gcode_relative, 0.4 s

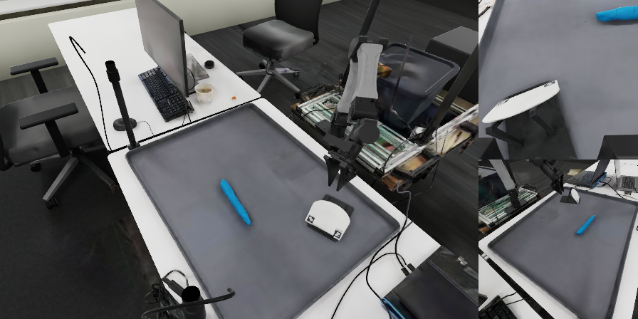R 279 234 79, 73 21 -66, 8 -97 -21, 30. Camera 861 540 799, -38 -57 -73, -84 54 2

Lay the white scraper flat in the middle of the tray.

G91 G1 X4.1 Y-3.2 Z9.3 A9.8 B6.7 C-10.4 S29.9
